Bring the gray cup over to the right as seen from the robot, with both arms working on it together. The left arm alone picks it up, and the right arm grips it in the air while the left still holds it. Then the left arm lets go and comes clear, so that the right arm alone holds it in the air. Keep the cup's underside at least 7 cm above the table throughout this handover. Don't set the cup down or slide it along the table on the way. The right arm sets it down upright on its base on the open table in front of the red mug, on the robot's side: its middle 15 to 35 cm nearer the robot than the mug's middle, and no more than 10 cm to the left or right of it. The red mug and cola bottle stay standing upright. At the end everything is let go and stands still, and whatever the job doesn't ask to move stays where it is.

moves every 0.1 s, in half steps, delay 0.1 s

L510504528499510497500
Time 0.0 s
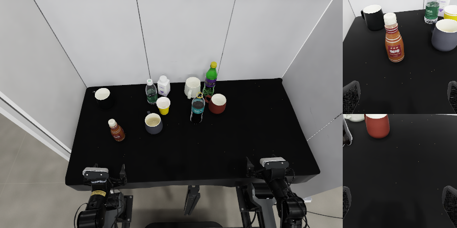C558 R584695321496550587600497507100 L435693314497548588600507499100

L522508556499518494500
L520506552499516494500
L528508558502518494500
L537510567501522491500
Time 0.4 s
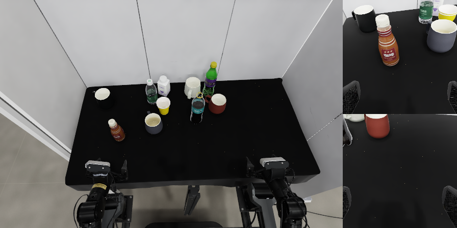C558 R584695321496550587600497507100 L437695322504549587600506492100

L541514572502524489500
L548514572504522491500
L551518571504520491500
L545516562504516491500
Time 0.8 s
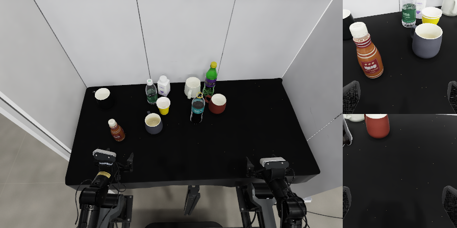C558 R584695321496550587600497507100 L443698331517549585598502480100

L549518560504514491500
L552520562506514492500
L544518552506510492500
L543520554507508493500
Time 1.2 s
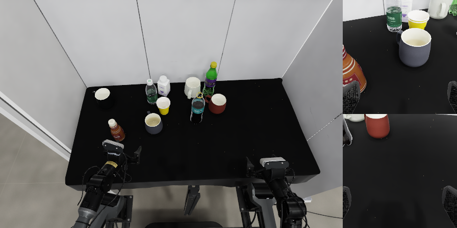C558 R584695321496550587600497507100 L451702341527548584595498470100

L548524557507506493500
L537518545506506495500
L538518548509502497500
L538522550509502497500
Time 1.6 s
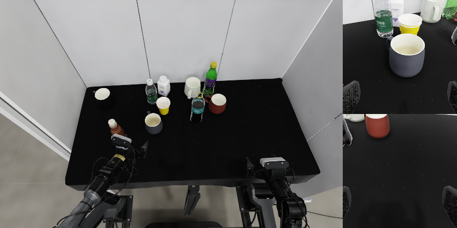C558 R584695321496550587600497507100 L458706349532545584594497466100

L530518540509500497500
L524514536509498497500
L521516534508498498500
L521514534510498500500
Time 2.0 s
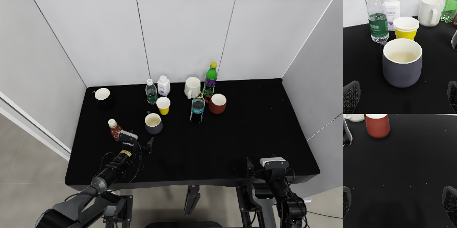C558 R584695321496550587600497507100 L463710356533540585594498465100

L518514530508498498500
L515510525508498498500
L510506521507496497500
L509506518507498497500
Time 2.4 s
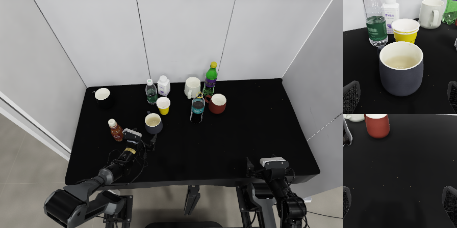C558 R584695321496550587600497507100 L465712360532538587594500465100

L508506517507498497500
L509506516507498497500
L510506517506498499500
L509504511
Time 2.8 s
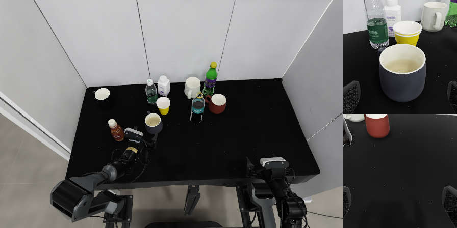C558 R584695321496550587600497507100 L466714363531536588594501466100

L505500506
L504496505
L502496504
L501496506
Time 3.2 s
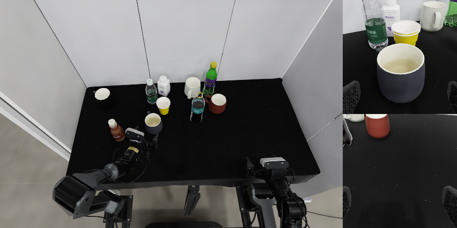C558 R584695321496550587600497507100 L467715363531536588594501466100

L501496506
L502496504
L502496504
L501496503
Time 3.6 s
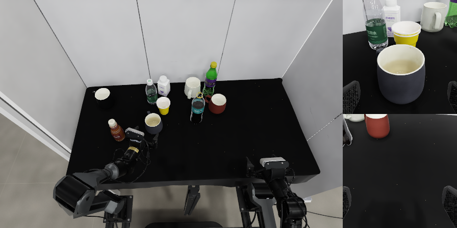C558 R584695321496550587600497507100 L467714364531535588594501467100

hold
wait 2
L507518522
L513536545500504500500
L518544559
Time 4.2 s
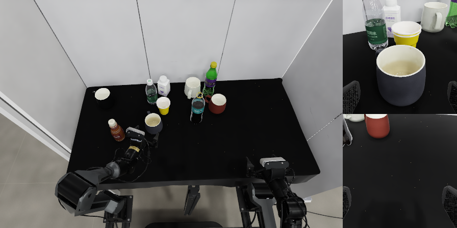C558 R584695321496550587600497507100 L468716366531535588594501467100

L520542555501506498500
L519534547501506498500
L516528537
L513522531
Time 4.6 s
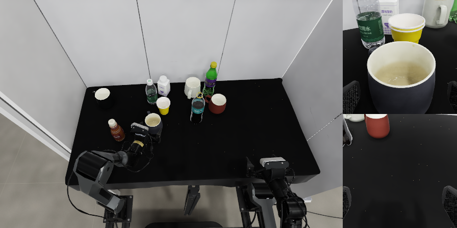C558 R584695321496550587600497507100 L471724375533536587594501465100

L512518525501504498500
L509514518
L507512515
L505510513
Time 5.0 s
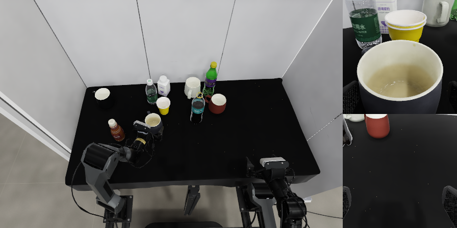C558 R584695321496550587600497507100 L472727379534535587593501463100

L505510513
L503508509
L503508509
L503508509
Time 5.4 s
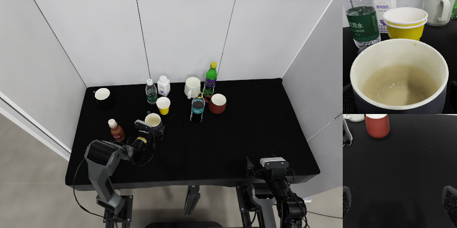C558 R584695321496550587600497507100 L473729381534535587593501463100

L503504507
hold
hold
hold
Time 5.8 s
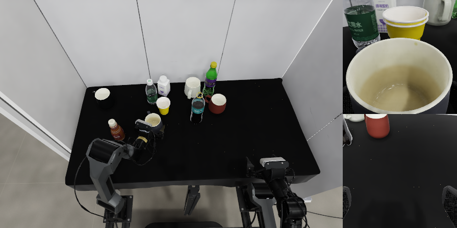C558 R584695321496550587600497507100 L474729382534535587593501463100

hold
L500500500500502500460
L500500500500502500460
L501502498500502500460
L501502498500500500460
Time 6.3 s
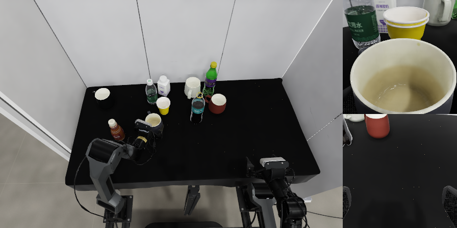C558 R584695321496550587600497507100 L473729382535535587593500463091

L501502498500500500460
hold
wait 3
R491476520491488499460 L501484498
R482452541485478497460 L502468497
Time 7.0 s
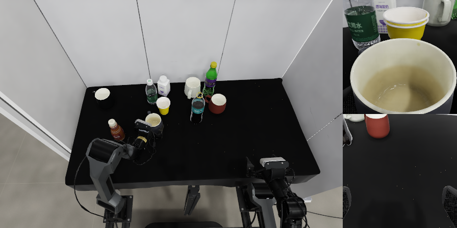C558 R584695321495550586600497508092 L473729382535535587593500463091

R466432567482468495460 L511444488500508500490
R457424584481464492474 L518420481503514499490
R449438584486468493487 L531410475507520497490
R447452577488474492500 L540414470509524497490
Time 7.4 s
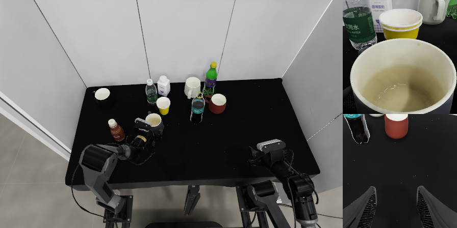C558 R577686331481561577596496527042 L475725379538539584591500459091

R447462570490478493500 L543422466509524497490
R464474548495484494500 L536438476509518497490
R458480547496484495500 L540444474508520496490
R447482549496480495500 L546444468509522494490
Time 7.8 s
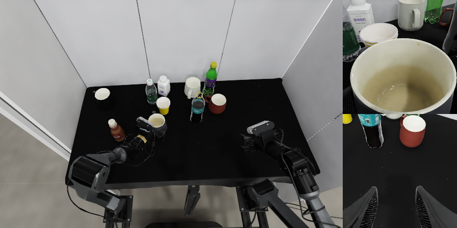C558 R570681341474566570592495539040 L480718374547540579586500449091

R432480557495478494500 L556440461509524494490
R452484542498486496500 L544446472511518495490
R448488540498486496500 L545450473509518494490
R440492541498484496500 L549450471509520494490
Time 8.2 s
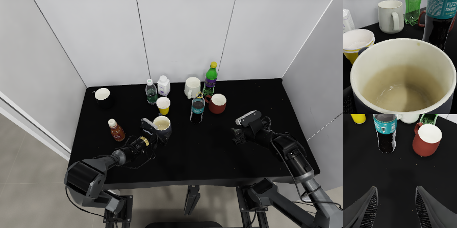C558 R561679347468570564587494550040 L486715368555540573580500440091

R427492547497480493500 L561446464509524494490
R446494536499486494500 L549448475510518492490
R444496532501488496500 L550444481510518492490
R434500532499486497500 L555442480510520492490
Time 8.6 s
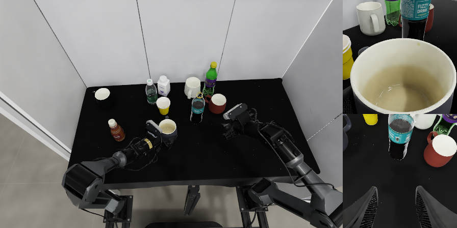C558 R551679353464573559581493558040 L493713362563541566573500431091

R420500535498482496500 L564438474510524492490
R442500528499488497500 L550444481510518492490
R441502522501488496500 L545444487510516492490
R439504519501486496500 L543444491508514491490
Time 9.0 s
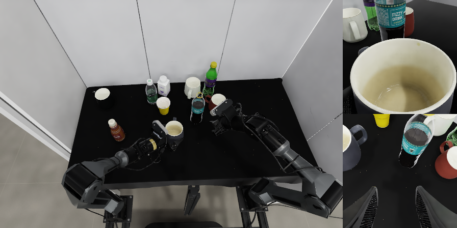C558 R540680357462575554575492565040 L501710358570540559565500424091

R439502519502486497500 L544444492508514491490
R453502516501490498500 L536450493508512491490
R461502514501492498500 L531454497507510493490
R465500512501494498500 L527458499507508493490
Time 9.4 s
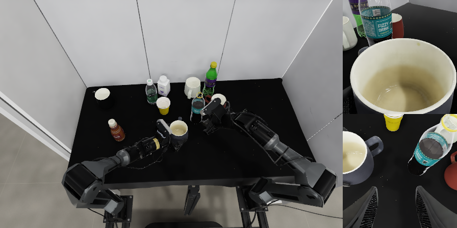C558 R531682359459577550570491571040 L506707357574539555559500420091

R466500511503494499500 L527460499507508493490
R470500508503494499500 L524460500507508493490
R477500509 L522462500505506493490
R480500508 L516464501505504493490
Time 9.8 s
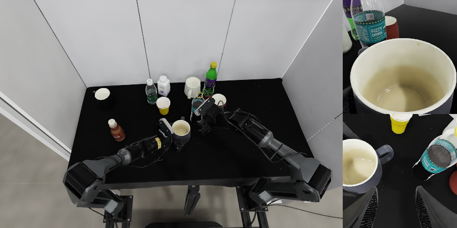C558 R527683359458577548568491573040 L509706357576539552557500418091

R480500508503498499500 L513466502506502495490
R479500510501496498500 L511468502507502493490
R479498510 L511468502507502493490
R484498509 L509466504507502493490
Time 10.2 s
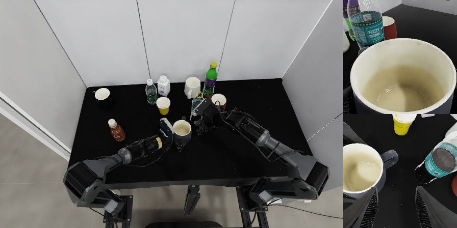C558 R524683359458577548566490574040 L509705356576539552556500417091

R489498505 L508470503507502493490
R494498505 L506476502505500493490
R494498505 L504482498
R497498505 L501486498
